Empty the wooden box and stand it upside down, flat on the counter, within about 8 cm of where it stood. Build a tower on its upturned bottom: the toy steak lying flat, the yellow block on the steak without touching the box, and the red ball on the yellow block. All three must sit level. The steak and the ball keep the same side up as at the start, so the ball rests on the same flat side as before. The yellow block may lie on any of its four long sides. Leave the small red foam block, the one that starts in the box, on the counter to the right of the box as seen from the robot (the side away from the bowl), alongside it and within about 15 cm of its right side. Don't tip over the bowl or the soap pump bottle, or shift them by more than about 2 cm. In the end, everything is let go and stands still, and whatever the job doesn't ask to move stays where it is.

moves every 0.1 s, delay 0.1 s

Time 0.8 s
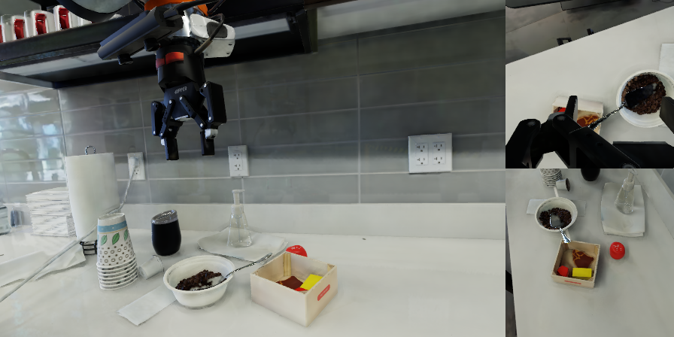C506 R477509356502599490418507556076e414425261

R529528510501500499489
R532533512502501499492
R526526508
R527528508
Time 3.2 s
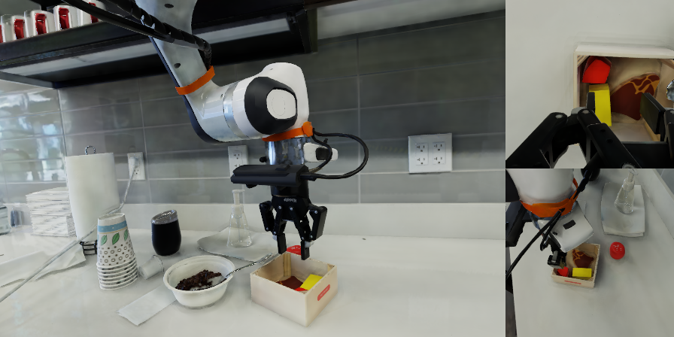C506 R518557375501600497424502564044e451420310

R515506509502500501492
R514504508502500501492
R514503507503500500495
R514503507
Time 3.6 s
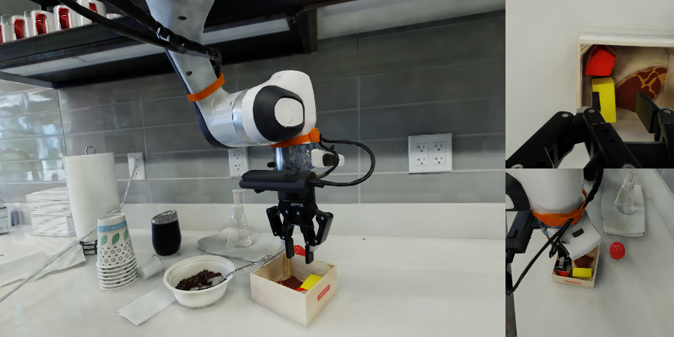C506 R521559377500600498424502565036e454421313

R513504506
R512503506502500500500
R510502505
R508501504
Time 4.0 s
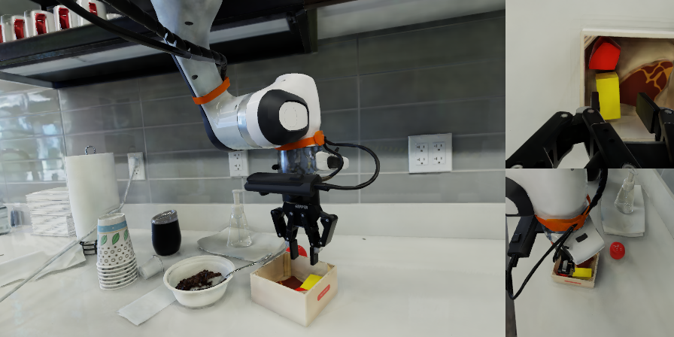C506 R523560377500600498424501565037e455422315

R507500504
R506499503
R506498503
R505498503
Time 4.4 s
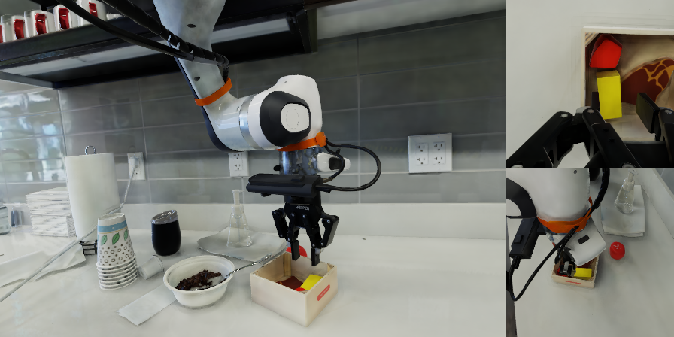C506 R523561378500600498424501565037e456423315

R505499502
R503499501
hold
hold
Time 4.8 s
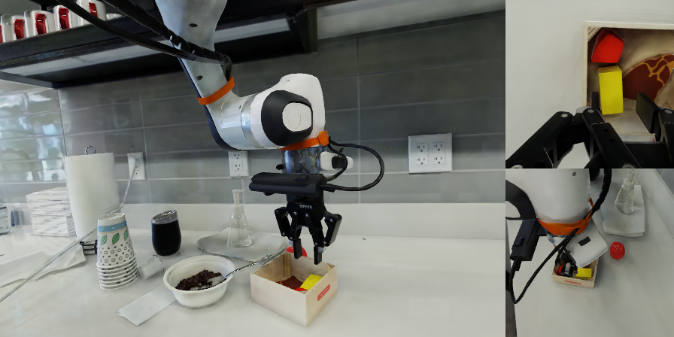C506 R525560378500600500424500565037e456423315

hold
hold
R509505496
R518510491500501500500
R523518488
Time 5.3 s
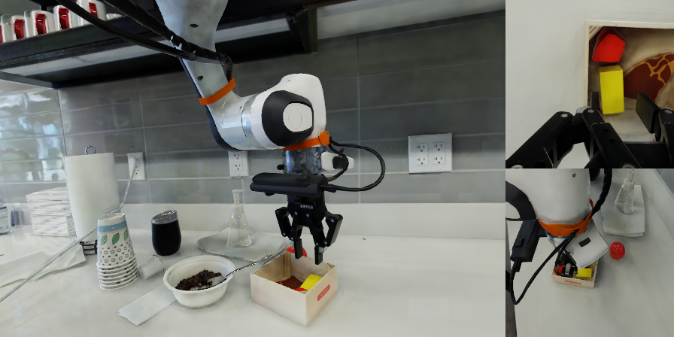C506 R526561378500600500424500565037e457423316

R525523487
R517525492
R509525497
R504520502
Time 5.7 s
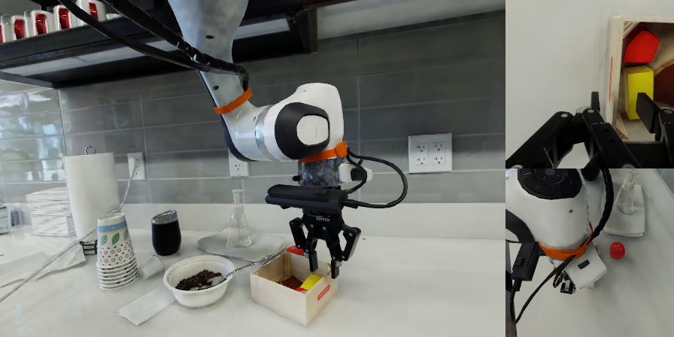C506 R532567374500600500425500566037e461426319

R501516504
R500509504
R499504504
R499501504500501501463
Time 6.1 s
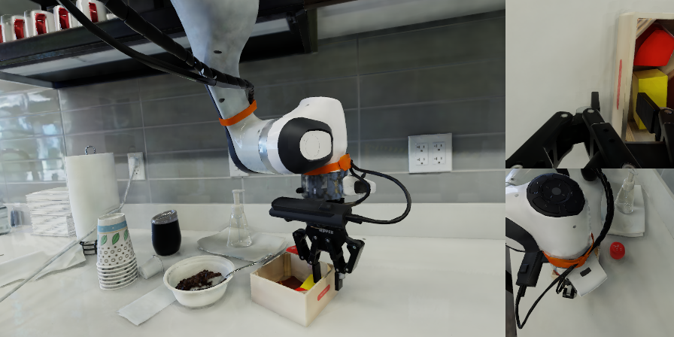C506 R533572374500600499425501566035e464428322

R498499504501501501463
R498499503500500500467
R498500501500500500476
R499500499500500500485
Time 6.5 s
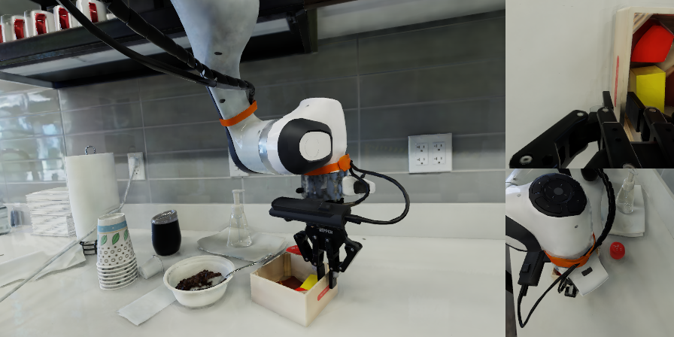C506 R533572375500600500425500566007e464428322

R499500498500500500493
R499500498500500500495
R499500498500500500495
R499500498500500500495
R499500498
R499500498
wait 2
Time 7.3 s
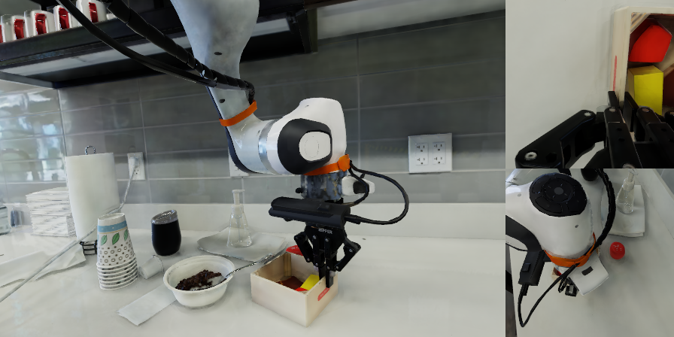C506 R533572375500600500425500566006e464428322

R500496495
R502493492
R513494490
R524495490
R533495490
R538495492
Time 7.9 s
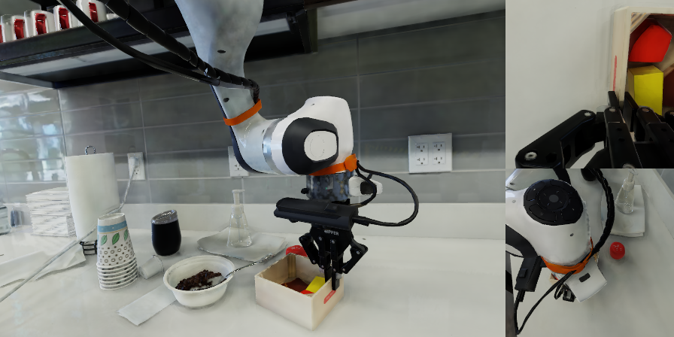C506 R537571371501600501425500566006e465428321

R539497494
R538499495
R528502498
R519504501
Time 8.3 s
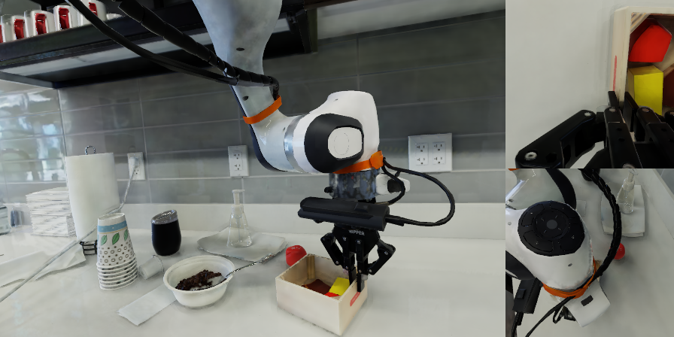C506 R547571368502600501425501566006e469430321

R510503504
R505501506
R504500506499500502531
R503499505499500502531
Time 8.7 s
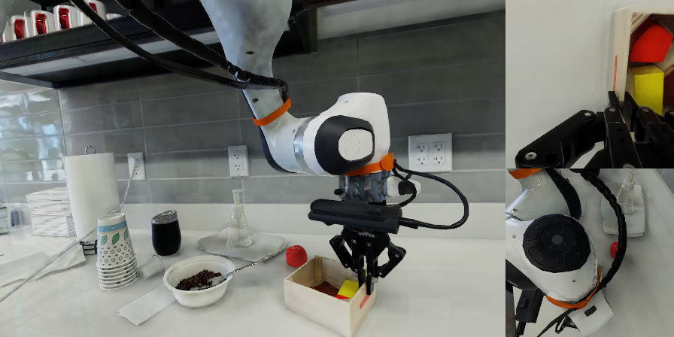C506 R549571368501600500425501566012e471431322

R503499504499500502529
R501500503499500501520
R500501501499500500512
hold
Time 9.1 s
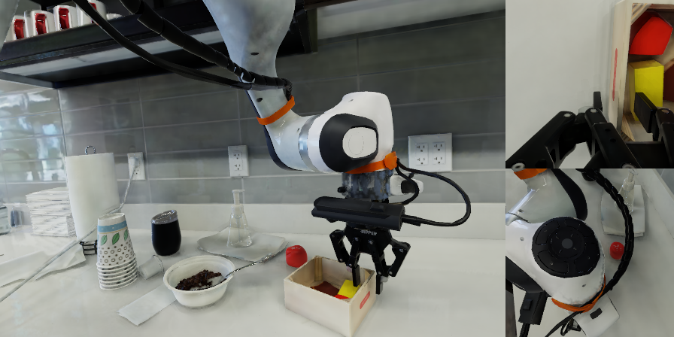C506 R550571369500600500425500566037e471432322

hold
hold
hold
hold
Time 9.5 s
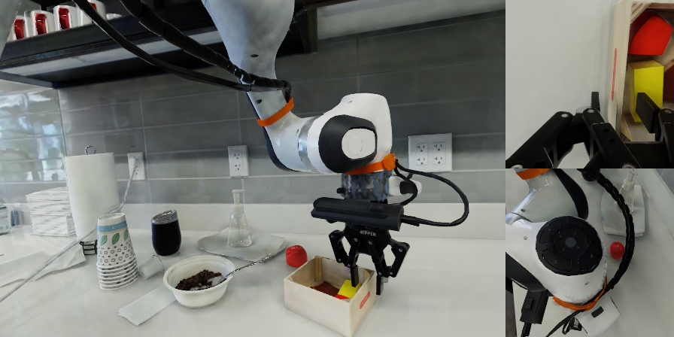C506 R550572369500600499425500566037e471432323

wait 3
R497490499
R495481497
R492469501500499499500
R489460504499497498500
R485464509497495496500
R484472510495494495500
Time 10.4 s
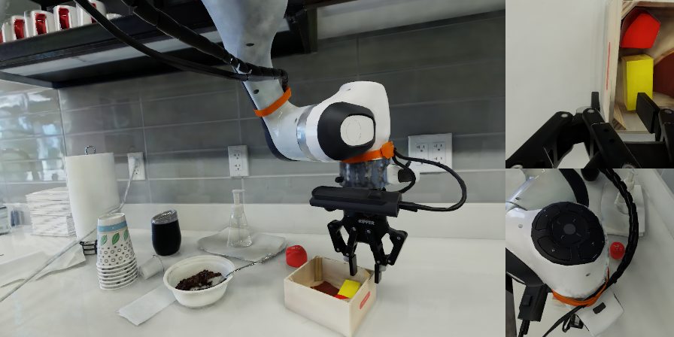C506 R549564371501600500423501564037e468430321

R484482509495494495500
R486490506495494495500
R490493503496495496500
R493493501496496496500
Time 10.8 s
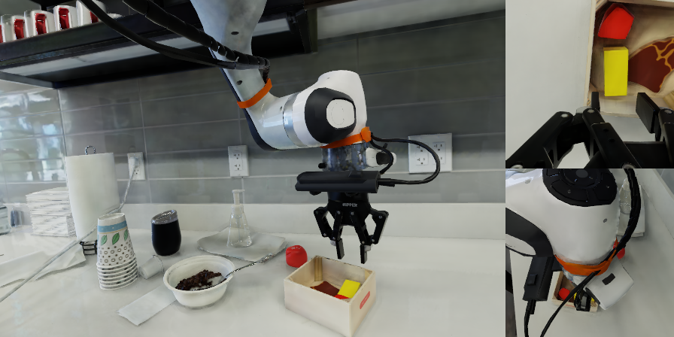C506 R545560377505600496420506559037e464427321

R495493501497496496500
R495492501497496496500
R495492502497497496500
R496492501497497496500
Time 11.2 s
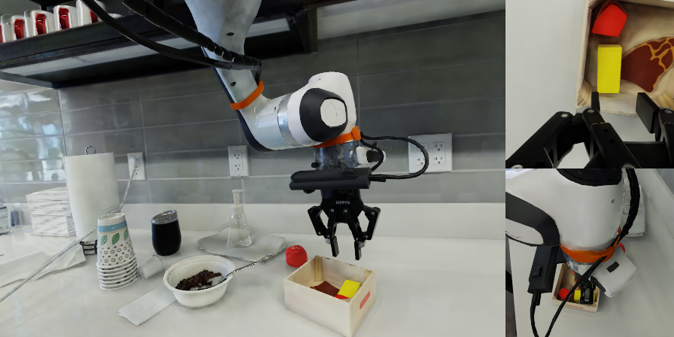C506 R544559378507600495418509557037e463427321

R497493499498498497500
R498494496498498497500
R500495494498499498500
R500495494
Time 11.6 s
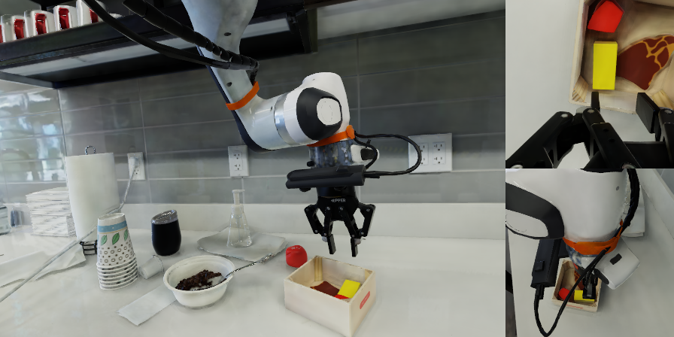C506 R543559379508599494417510556037e462427321

R499495494
R498495495
R498496497
R498498498
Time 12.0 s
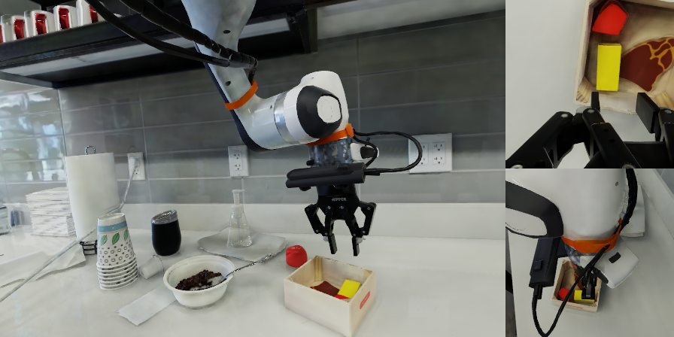C506 R543558378510599493417512555037e462427321

hold
hold
hold
hold
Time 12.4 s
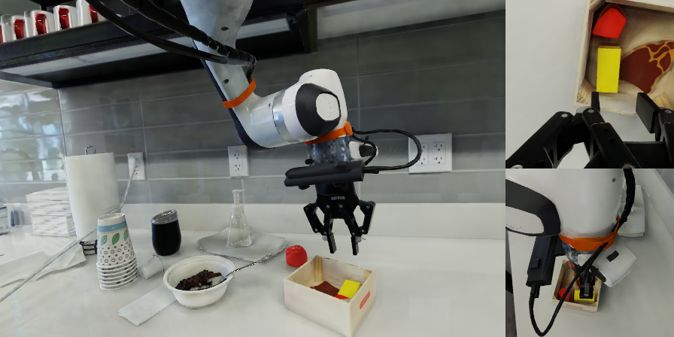C506 R543558378510599493417512555037e462427321

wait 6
R503512500
R504523500
R506532499500501500500
R507536500
R508530501
R509526501
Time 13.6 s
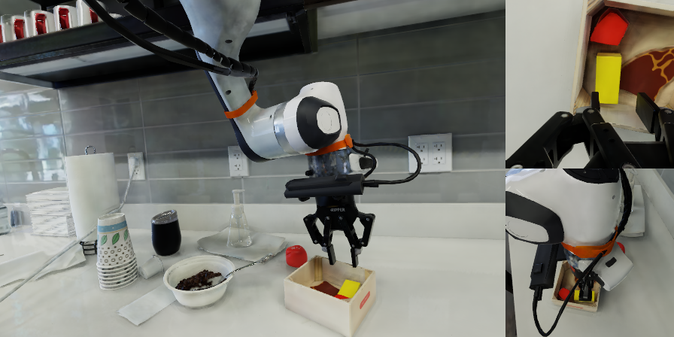C506 R542566377509599491417512555037e464429323

R510522501503501498500
R510519502503501498500
R509518501503501499500
R508516501
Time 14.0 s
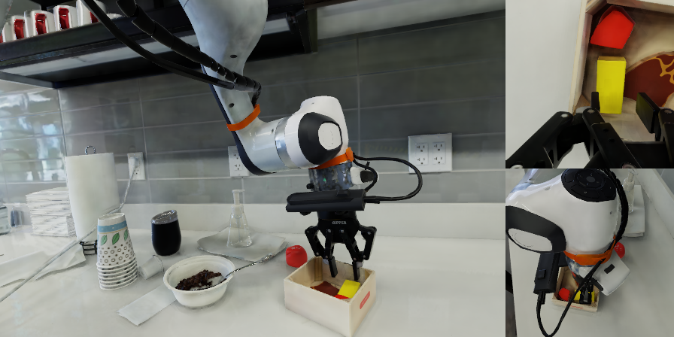C506 R543571376509599491417513555037e466431326

R508515502503501499500
R508514502503501499500
R507514503503501499500
R507514503503501499500
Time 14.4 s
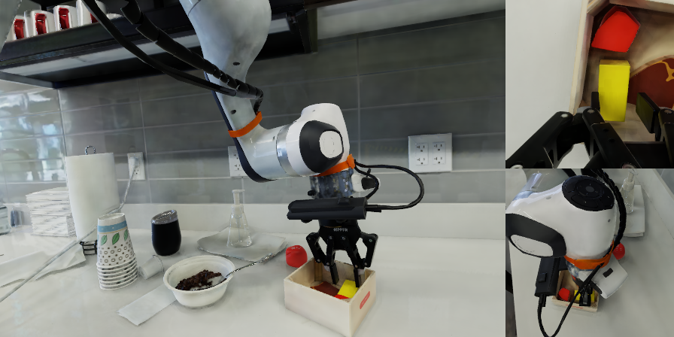C506 R543573376509599490417513555037e467432327

R507512503503501499500
R507509503503501499500
R506507503503501499500
R506506503503501499500
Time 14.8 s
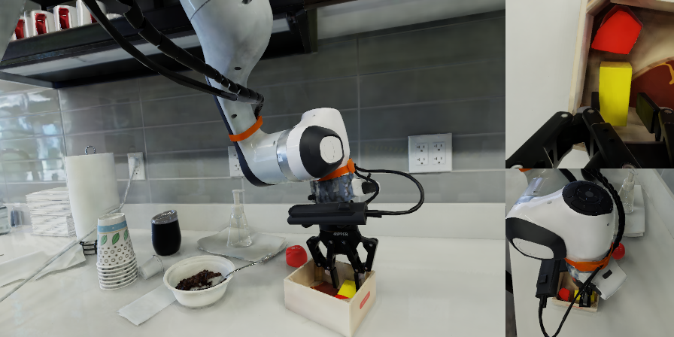C506 R543575376510599490417513555037e468433328

R506505503503501499500
R505505502
R503504502
R501502503
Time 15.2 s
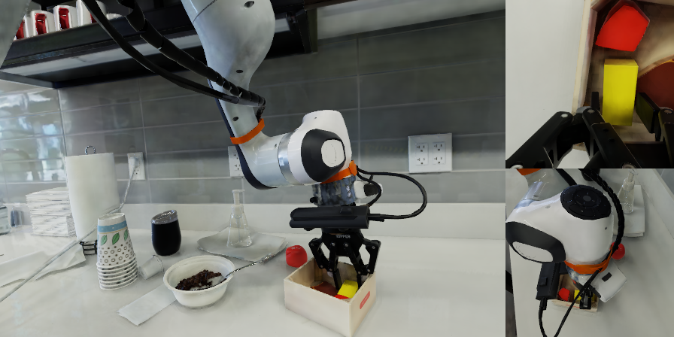C506 R545576376511599492418513556037e469433328

R500500503
R500499502
hold
hold
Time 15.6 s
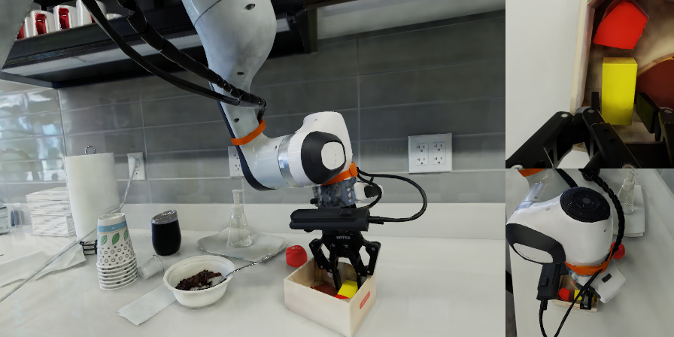C506 R545577376510599493418513557037e469434328

hold
hold
hold
hold
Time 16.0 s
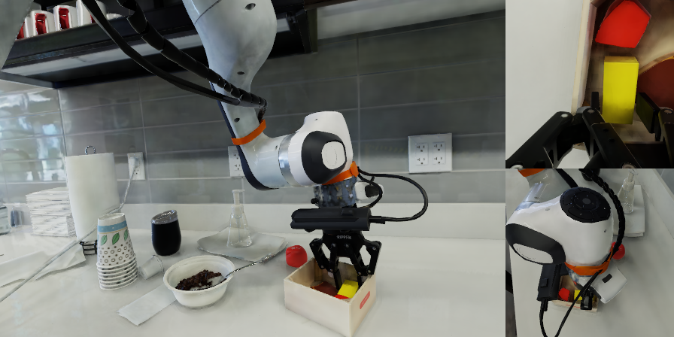C506 R545577376511599493418513556037e469434328

hold
R499500500500500501463
R499500500500500501463
R499500500500500500467
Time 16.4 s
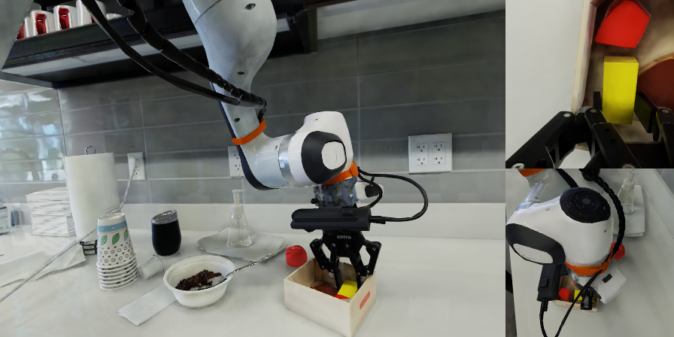C506 R545577377510599493418512556030e469434328

R499500499499500500471
R499500499499500500471
R499500499499500500471
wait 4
R498488498
R496475496
R496456496
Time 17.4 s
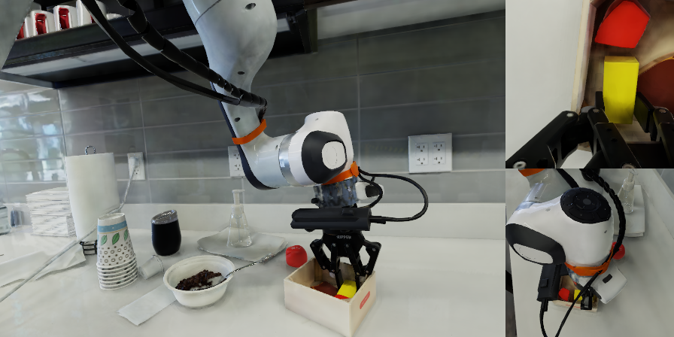C506 R545576376510599493418512556030e468433327

R496439495500502499490
R484440491500507499490
R472448486500511499490
R465463484500513499490
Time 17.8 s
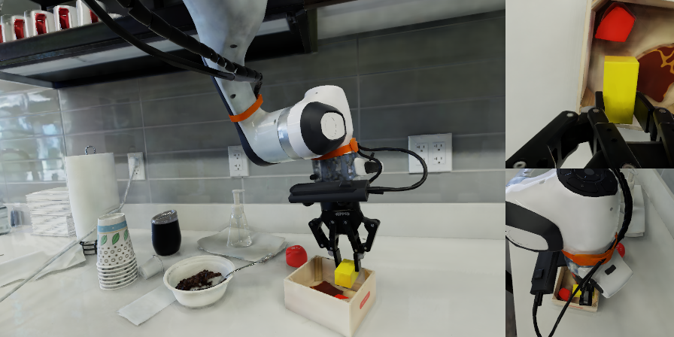C506 R543561376509599492421511560030e463428321

R456479481500514499490
R451489479500514499490
R453494479500513498490
R452494478500513498490
